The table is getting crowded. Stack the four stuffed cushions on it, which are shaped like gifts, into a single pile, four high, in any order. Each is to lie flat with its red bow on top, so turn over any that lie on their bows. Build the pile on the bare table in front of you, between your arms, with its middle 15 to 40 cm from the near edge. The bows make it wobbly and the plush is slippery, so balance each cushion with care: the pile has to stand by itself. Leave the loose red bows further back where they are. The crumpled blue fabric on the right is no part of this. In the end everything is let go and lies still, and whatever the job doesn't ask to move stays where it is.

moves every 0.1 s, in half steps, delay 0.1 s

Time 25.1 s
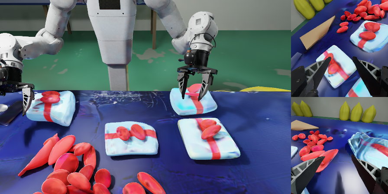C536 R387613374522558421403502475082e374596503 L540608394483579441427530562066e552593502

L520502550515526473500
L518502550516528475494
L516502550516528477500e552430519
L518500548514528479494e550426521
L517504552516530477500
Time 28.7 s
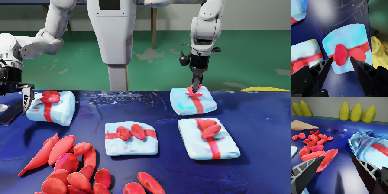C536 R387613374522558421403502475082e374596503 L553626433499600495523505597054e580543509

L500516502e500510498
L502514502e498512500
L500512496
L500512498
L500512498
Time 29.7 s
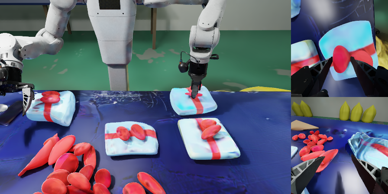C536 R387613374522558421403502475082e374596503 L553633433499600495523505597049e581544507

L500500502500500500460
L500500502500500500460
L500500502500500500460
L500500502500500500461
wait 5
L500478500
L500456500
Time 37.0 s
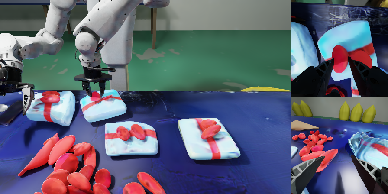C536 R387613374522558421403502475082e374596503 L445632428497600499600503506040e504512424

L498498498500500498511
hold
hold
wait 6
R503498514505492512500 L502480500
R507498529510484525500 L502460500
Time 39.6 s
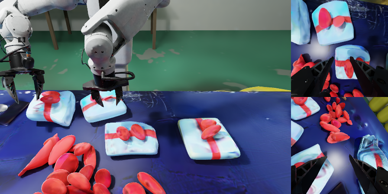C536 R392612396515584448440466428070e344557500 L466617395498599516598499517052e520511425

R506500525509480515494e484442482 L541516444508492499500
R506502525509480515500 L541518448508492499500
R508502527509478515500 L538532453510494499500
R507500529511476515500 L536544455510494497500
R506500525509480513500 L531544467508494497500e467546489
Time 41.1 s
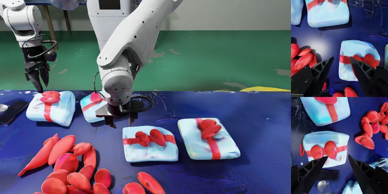C536 R398614418505598482509481402064e341535487 L478626378498597526597496525052e514524421

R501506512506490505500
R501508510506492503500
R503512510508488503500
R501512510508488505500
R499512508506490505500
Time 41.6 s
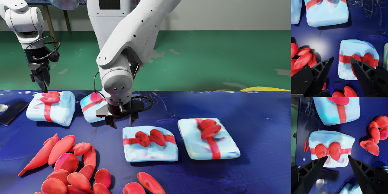C536 R399616421503599488521488403064e341530483 L478626378498597526597495525052e513524421

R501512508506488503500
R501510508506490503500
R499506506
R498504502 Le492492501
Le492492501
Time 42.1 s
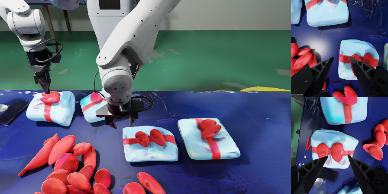C536 R399617422502600492528492404064e342528479 L478626378498597526597495525052e513523421

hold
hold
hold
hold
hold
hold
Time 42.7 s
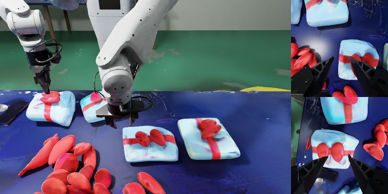C536 R399618422502600492528492404064e342528479 L478626378498597526597495525052e512523421

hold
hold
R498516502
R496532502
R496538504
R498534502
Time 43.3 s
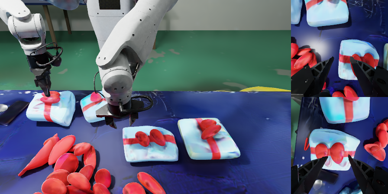C536 R398622422502600491528491405064e342528478 L478626378498597526597495525052e512523421

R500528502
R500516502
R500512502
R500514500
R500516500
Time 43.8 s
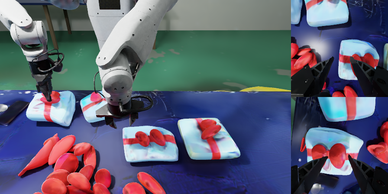C536 R398627422502600492529491405064e343527475 L478626378498597526597495525052e512523421

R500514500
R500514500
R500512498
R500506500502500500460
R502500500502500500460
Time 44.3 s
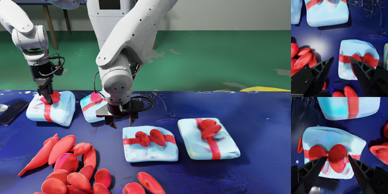C536 R398631422502600492528492404058e344527473 L478626378498597526597495525052e512523421

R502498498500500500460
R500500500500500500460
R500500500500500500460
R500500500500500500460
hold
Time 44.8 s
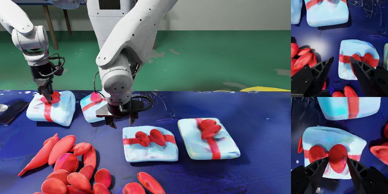C536 R398631422502600493529492404048e344527472 L478626378498597526597495525052e512523421

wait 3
R495480489
R490460479
R494444473498514498490
R500436480498526496490
R513436487498532496490
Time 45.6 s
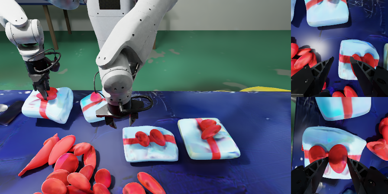C536 R397623420502600494522494403048e344526474 L478626378498597526597495525052e512523421

R527440492497534494490
R534446497499534494490
R540448500500534496490
R542452500498534496490
R546458502498534496490
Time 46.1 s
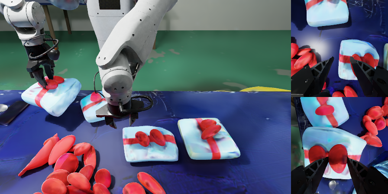C536 R404609419504600493488494401048e344522475 L478626378498597526597495525052e512523421

R550462505500534496490
R540458504500538500490e557368471
R544458504502542500490e562384476
R548460504502544500490e556410477
R554464507502546500490e560420475
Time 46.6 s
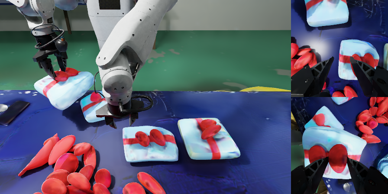C536 R416601421508599494460498408048e353503469 L478626378498597526597495525052e512523421

R560468507502544498490e572414479
R564474508500542498490e588406482
R560480505500540500490e595410489
R528490503500520502490
R522496500500516500490
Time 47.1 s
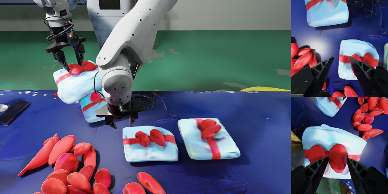C536 R431595423509599494431501428048e371484464 L478626378498597526597495525052e512523421

R534500503500522496490
R532502501500520498490e557466495
R518500502500512500490e540476500
R508506499498510502490
R508512499500512500490
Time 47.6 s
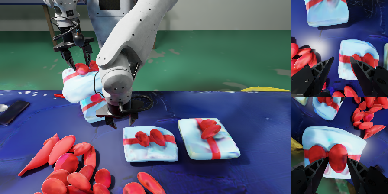C536 R437596424510599493420503440048e381478462 L478626378498597526597495525052e512523421

R508516503502510500490
R508514501500508498490
R508512501500508498490
R506512505502510500490
R506512505502510500490
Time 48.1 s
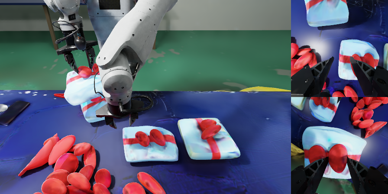C536 R440599424510599493415505447048e385478460 L478626378498597526597495525052e512523421

R504508500
hold
hold
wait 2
R500512498
R500520498
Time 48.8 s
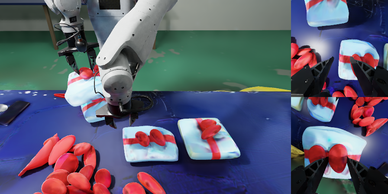C536 R440601424510599493413505450048e386478458 L478626378498597526597495525052e512523421

R500522500502498502490
R498518500
R500516500
R500516502
R498516502
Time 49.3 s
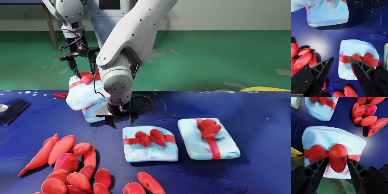C536 R441605424510599493414505449048e388480454 L478626378498597526597495525052e512523421

R496516502
R498512500
R498506500502500500514
R498500500500500500513
R498500502500500500510
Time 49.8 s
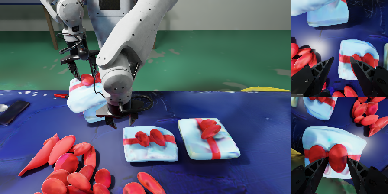C536 R441608424509599493414505449054e389481452 L478626378498597526597495525052e512523421

hold
hold
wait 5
R498480502 L512496495
R498460502 L527492490
R496446498498504500500 L550490478
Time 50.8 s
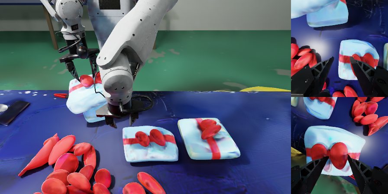C536 R440605424509599494414505449059e387480454 L479625378498597526597496524052e512523421

R492440497 L565492472500500500500
R469452485498512500509 L569502472
R448470475498520500509 L566512478500500498500
R448482475500518500505 L552514485
R446488473500516500508 L526520496
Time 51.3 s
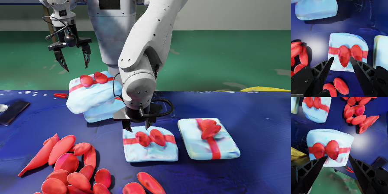C536 R432595422508599493409504458067e381477465 L493625372499597526597495523052e517525421

R439494468498520500507 L509528507
R440496470498520500500 L503530510
R440498470500520500508 L505532511
R437500468500520500508e489502513 L505534511
R438502470498520500500e493500511 L503532512
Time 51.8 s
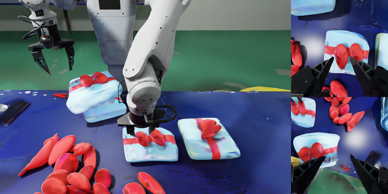C536 R417594416507599492404505473079e374479470 L495631372499597525597495523052e518528420

R436502472498520500500 L503532512
R438502472500520500500 L503532510
R444502475500518500500 L503530510
R465502483498510500500 L503520506
R469502487500508500500 L504510504500500500460
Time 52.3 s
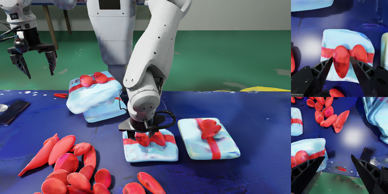C536 R403595410505599491401504488081e371480472 L495638375498597526597495523052e518532420

R469502489500510500500e504496502 L502504500500500500460
R471502489498510500500e506494503 L502502500500500500460
R475500490498508500500 L502502502500500500460
R479498490500506500500 L502502502500500500460
R485500493
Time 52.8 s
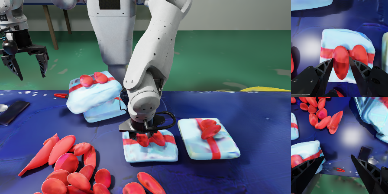C536 R396595408505599490400504495081e371481473 L495638375498597526597496523042e518532420

R487500493498504500500
R488502495
R486500495500504500500e512492497 Le490496499
R486500495500506500500e514490495 Le488496499
R488500495
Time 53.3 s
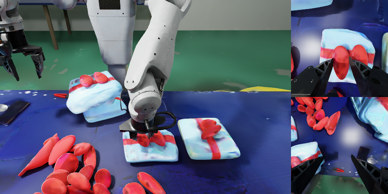C536 R393595407505599490400505498081e371480473 L496639375498597526597496523042e518532420

R496500498
hold
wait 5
L488480501
L476460500
L474438496498488500490
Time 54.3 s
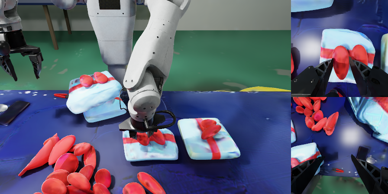C536 R392595406504599490400504500081e372480473 L495637376498596526597495523042e517529420

L480424494494474499490
L488420495494466501490
L492418495494464503490
L490420501494464503490
L488418503496464502490
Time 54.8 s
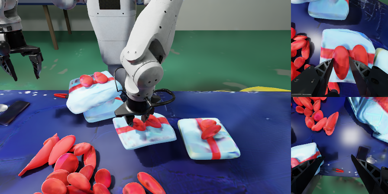C536 R392595406504599490400504500081e372480473 L491620376492597522587496549041e521515424

L485420507496464504490
L483422508496462504490
L481424514498464504490
L476424518497464506490e537452538
L474428524497464506490e541456540
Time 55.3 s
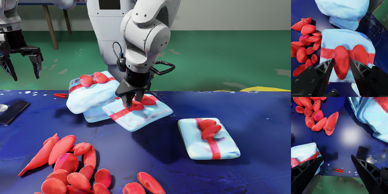C536 R392595406504599490400504500081e372480473 L487603380483597516565499576041e528501431

L471430528499464506490
L467436531499464506490
L465440533499464508490
L462444541499466508490
L462448543501466508490
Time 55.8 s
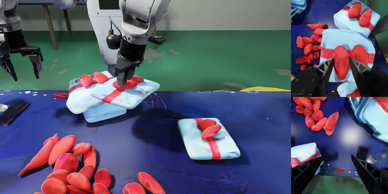C536 R392595406504599490400504500081e372480473 L479588388474596510535500594041e536491441

L460456547501466508490
L459464548501464508490
L457470552503466508490e533492531
L455476554505466509490e534500527
L453484556505466511490
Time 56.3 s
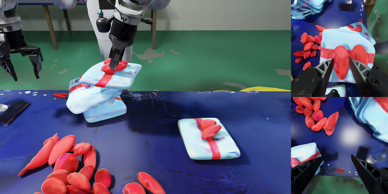C536 R392595406504599490400504500081e372480473 L469580401466594503501498600041e542486450

L455490556505468511490
L473492536503482506490
L477500530503484506490
L473504530503478506490
L475504536505482507490
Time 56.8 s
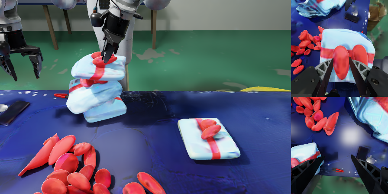C536 R392595406504599490400504500081e372480473 L461580411459591498477492597041e547486454

L484500521502490504490
L489504513502490504490
L487508511502488504490
L491510511502490502490
L493510511502494502490
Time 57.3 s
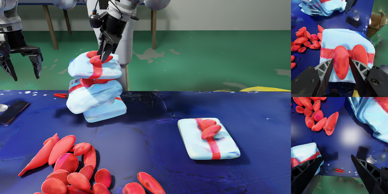C536 R392595406504599490400504500081e372480473 L457582416456590495466489593041e547486454

L493510509502494502490
L493510507502494502490
L493508507502494502490
L495508510502494502490
L495506508502494500490
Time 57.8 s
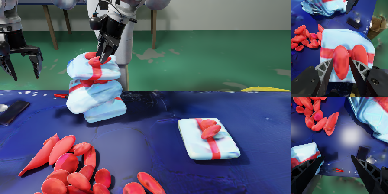C536 R392595406504599490400504500081e372480473 L455584419454589494461487591041e547486454

L498504504
hold
hold
hold
L498510498
L496520496500502502490
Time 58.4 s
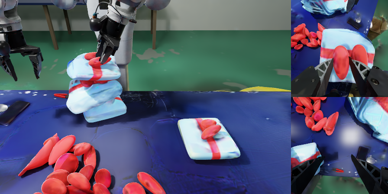C536 R392595406504599490400504500081e372480473 L455585419454589493459486590041e546486453

L500524498
L500520498
L500516498
L500514498
L502508498
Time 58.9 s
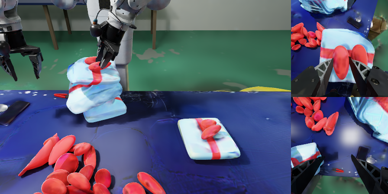C536 R392595406504599490400504500081e372480473 L454590419454588494460485591041e545487450

L502508498
L500510498
L500512500
L502508500500500498514
L502502500500500498513
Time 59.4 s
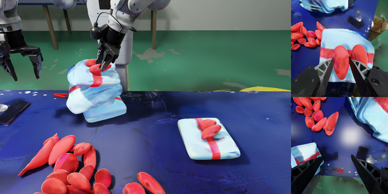C536 R392595406504599490400504500081e372480473 L454592419454588494460485591041e545488449

L500500498498500500510
hold
hold
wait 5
L512480503
L522460504
